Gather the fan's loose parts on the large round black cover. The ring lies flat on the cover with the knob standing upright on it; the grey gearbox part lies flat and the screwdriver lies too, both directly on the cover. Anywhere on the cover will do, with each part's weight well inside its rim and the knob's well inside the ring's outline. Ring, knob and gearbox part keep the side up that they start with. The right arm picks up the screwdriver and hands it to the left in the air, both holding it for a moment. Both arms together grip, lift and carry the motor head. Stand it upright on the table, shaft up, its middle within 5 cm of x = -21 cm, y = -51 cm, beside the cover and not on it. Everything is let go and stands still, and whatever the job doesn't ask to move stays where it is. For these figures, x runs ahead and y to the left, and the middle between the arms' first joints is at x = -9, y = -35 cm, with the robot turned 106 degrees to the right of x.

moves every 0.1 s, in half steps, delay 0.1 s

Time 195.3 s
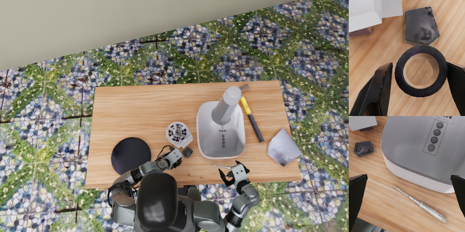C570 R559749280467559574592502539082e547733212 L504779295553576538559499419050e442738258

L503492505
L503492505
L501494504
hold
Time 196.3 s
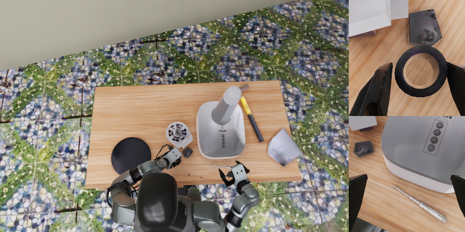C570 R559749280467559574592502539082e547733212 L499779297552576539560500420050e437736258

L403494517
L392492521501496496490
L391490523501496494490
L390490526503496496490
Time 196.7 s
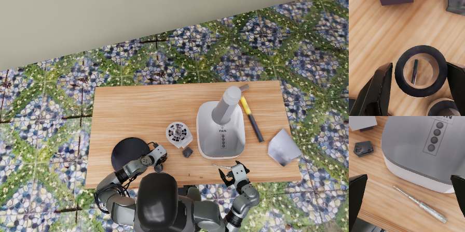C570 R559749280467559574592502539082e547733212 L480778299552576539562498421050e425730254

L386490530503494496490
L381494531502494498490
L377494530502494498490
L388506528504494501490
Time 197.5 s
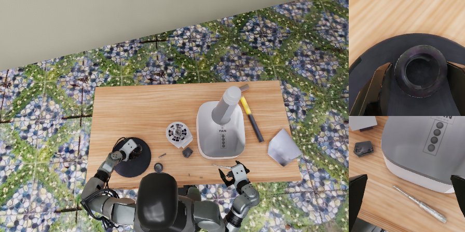C570 R559749280467559574592502539082e547733212 L450781307553573543565497424050e417722248

L480522498497500505490
L484508499
L488504498
L488506498
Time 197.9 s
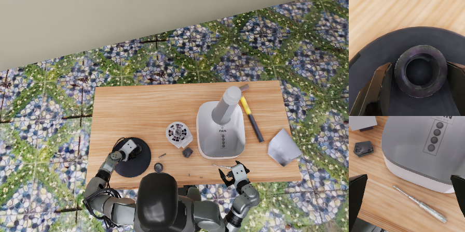C570 R559749280467559574592502539082e547733212 L449783307553573543565497424050e418724249

L488506498
L488506498
L494502499
hold
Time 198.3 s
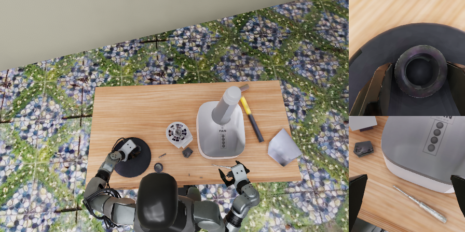C570 R559749280467559574592502539082e547733212 L448784307552574542565498424050e418724249

hold
L498502500500498502519
L498502498500498502519
L498500498500500500517
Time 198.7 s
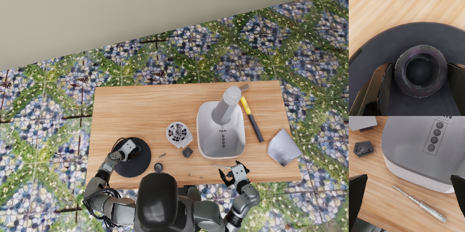C570 R559749280467559574592502539082e547733212 L448784307551575542565498424066e418724249

hold
hold
hold
hold
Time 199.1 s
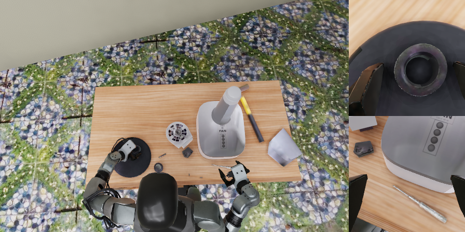C570 R559749280467559574592502539082e547733212 L448784307552574542565498424068e417723249

L502468500
L502438498500502500500
L522430484500518500500
L543442472498534500500
L550464463498542502500
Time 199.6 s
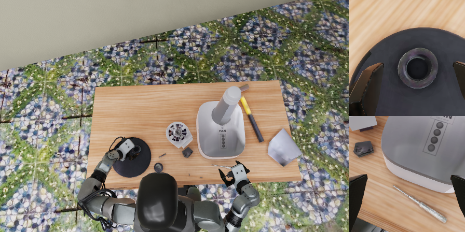C570 R559749280467559574592502539082e547733212 L449774305553575538559499419068e415718248

L547478461499546504500
L543490458499546506500
L541490461499548506500
L541490461499548506500
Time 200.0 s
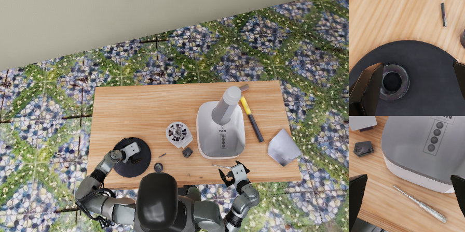C570 R559749280467559574592502539082e547733212 L457771298560577522535500406068e414715249

L539492459499548506500
L539492459499548504500
L539492459499548504500
L541490459497548504500
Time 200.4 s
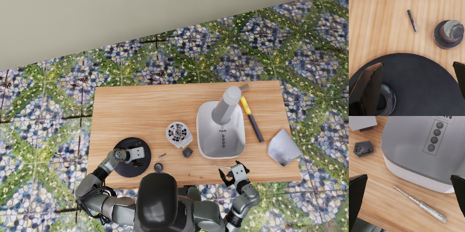C570 R559749280467559574592502539082e547733212 L463769292562579505508500400068e415714252

L539490457497548505500
L539492459499546506500
L537492459499546506500
L532494466499536504500
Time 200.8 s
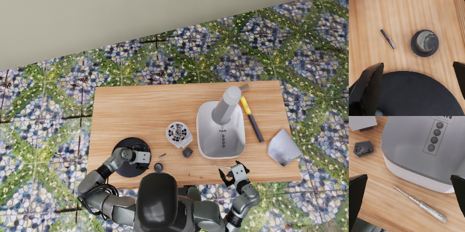C570 R559749280467559574592502539082e547733212 L470767285558580488481499402068e416715255

L524496472499528504500
L514498482498516502500
L508498491500510502500
L505500497
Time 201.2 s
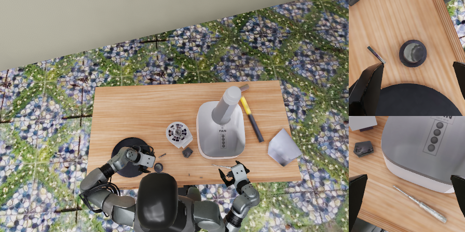C570 R559749280467559574592502539082e547733212 L472766282555581480469498405068e417715257

L504500499
L504498499
L504498499
L504498499
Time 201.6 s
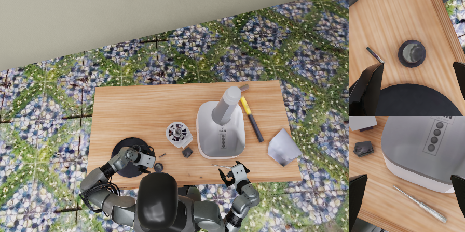C570 R559749280467559574592502539082e547733212 L472766282555581480468498405068e417715257

hold
hold
hold
hold
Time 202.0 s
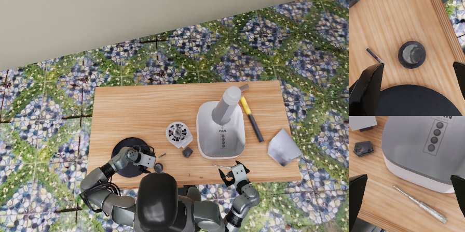C570 R559749280467559574592502539082e547733212 L473767282555581480468498405068e419717258

L511524498
L521550496498500498500
L526574495
L522582494
L513568495
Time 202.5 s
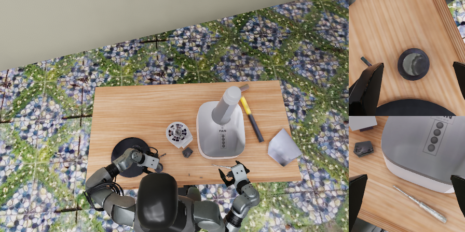C570 R559749280467559574592502539082e547733212 L478777281556580479467498406068e422722259

L505560497
L498556498
L498554498
L495548497
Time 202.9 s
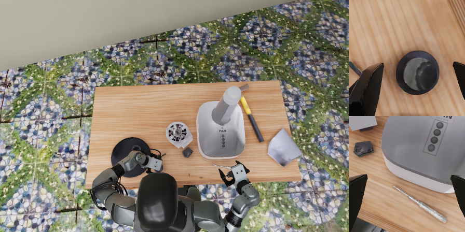C570 R559749280467559574592502539082e547733212 L479786280556580479468498405068e425727259

L495530497
L495516497
L496506497500500500460
L499504496500500500460
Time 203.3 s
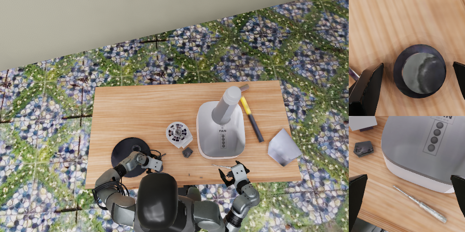C570 R559749280467559574592502539082e547733212 L479789281555581479468498405055e427728259

L499504496498500500460
L499504496498500500460
L499504496498500500460
L499504496498500500460
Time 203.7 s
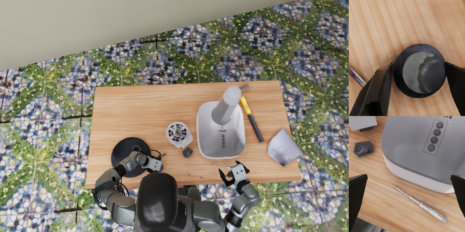C570 R559749280467559574592502539082e547733212 L479789281556581479467498406050e427728259

L499484496
L499464496
L501438496
L508420502
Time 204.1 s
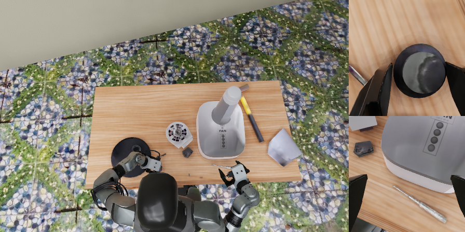C570 R559749280467559574592502539082e547733212 L477784280554581479468497405050e424725259

L509426506
L509440504
L509464506
L507478506
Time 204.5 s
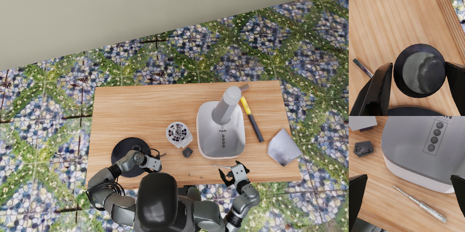C570 R559749280467559574592502539082e547733212 L478776280555581479468497405050e422722259

L505488507
L505490507
L502490509
L503490507
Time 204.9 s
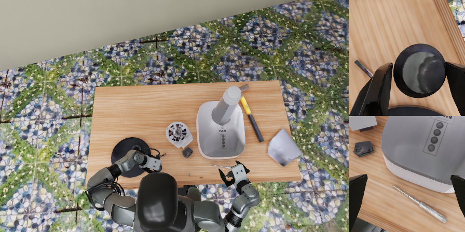C570 R559749280467559574592502539082e547733212 L478775280555581479468497405050e422722259

L503494505
L502496502
hold
hold
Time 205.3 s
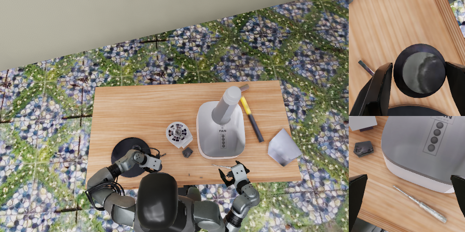C570 R559749280467559574592502539082e547733212 L478775280556580479468498405050e421721259

hold
hold
L490498510500488500490
L478498520500478500490
L465498530500466502490
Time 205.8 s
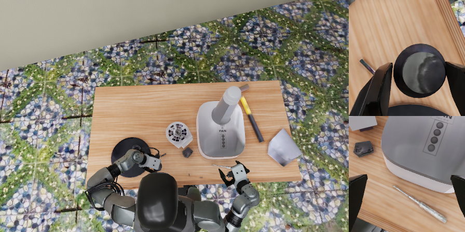C570 R559749280467559574592502539082e547733212 L477774282556581482472498404050e420721258

L460496535500460500490
L457496538500454500490
L457494538500454500490
L457496540500454500490
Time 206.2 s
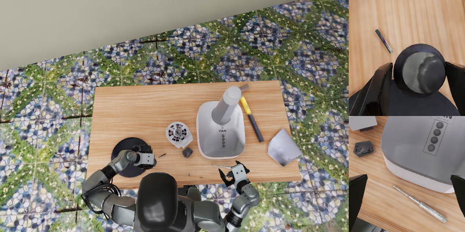C570 R559749280467559574592502539082e547733212 L470774288559581497497498400050e418718255

L457496540500454500490
L455496540500454500490
L451496539500452500490
L451498541500452500490
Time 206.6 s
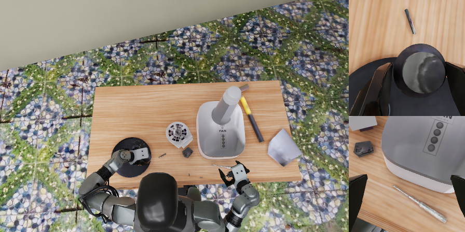C570 R559749280467559574592502539082e547733212 L463773295558581513523499403050e416717252

L451498541498452500490
L449498541498454502490
L445498538498452502490
L448510536500454502490
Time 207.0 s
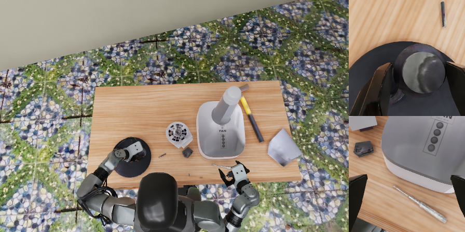C570 R559749280467559574592502539082e547733212 L455772302552581527549498413050e415716251

L450520537500456502490
L462536527500470502490
L474548515498482502490
L483538505500492502490
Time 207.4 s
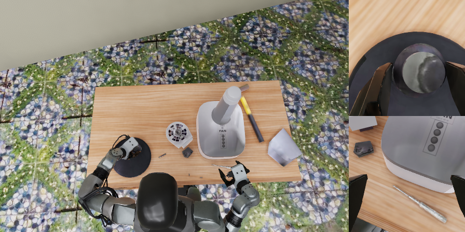C570 R559749280467559574592502539082e547733212 L450776307547580537565497424050e416718251

L486524499
L489510496
L493506496
L493506496
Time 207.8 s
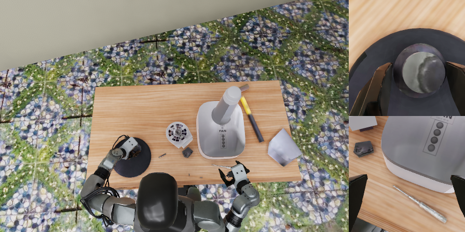C570 R559749280467559574592502539082e547733212 L449778307546580538566498425050e417720251

L493506496
L495506497
L496504497
L496504497
L496502497
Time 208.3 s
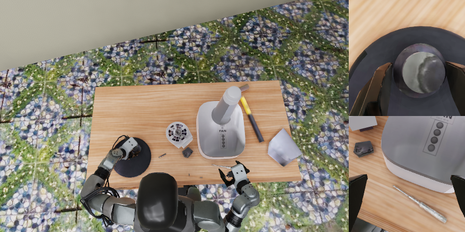C570 R559749280467559574592502539082e547733212 L449779307546580538566498424050e417720251

L496502497
L498502498
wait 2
L498502498498500500519
L498502498498500502519
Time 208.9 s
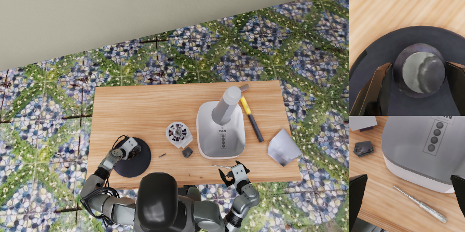C570 R559749280467559574592502539082e547733212 L448779306545581537566498425058e417720250

L500502498500500500516
L503496505
L505494505
L503494505
